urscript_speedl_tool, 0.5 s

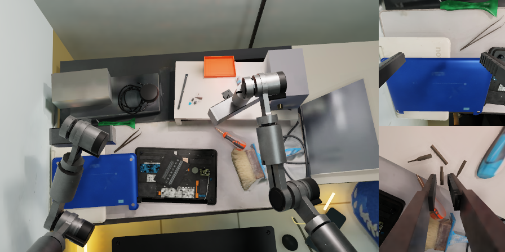R 124 1222 367, -4 100 8, 87 -1 49, 14. L -291 1182 266, -6 99 11, 100 5 7, 92. Camera 1310, 0 97 26, 100 0 0

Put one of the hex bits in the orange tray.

speedl(in_tool([-0.001, 0.001, 0.007, 0.00, 0.00, 0.00]), a=5) # right
rq_move(216) # right
speedl(in_tool([0.000, 0.000, 0.000, 0.00, 0.00, 0.00]), a=5) # left
rq_move(0) # left
